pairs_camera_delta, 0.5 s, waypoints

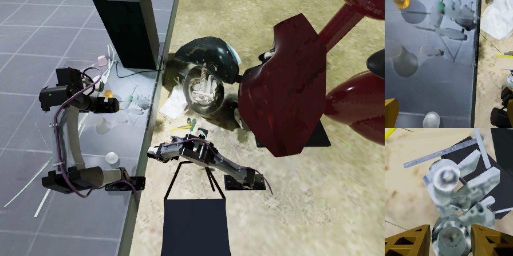R -102 132 1035, 25 -15 96, 92 35 -18, 31. L -384 -93 700, 0 -3 100, 100 -1 0, 93. Camera 896, 1 -46 -89

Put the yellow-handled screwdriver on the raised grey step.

R: position x=+1 y=+4 z=+1 rotation rx=-1.1 ry=-0.2 rz=+0.0 grip=-31 | L: position x=+36 y=+3 z=+34 rotation rx=-2.5 ry=+0.6 rz=-0.8 grip=-8
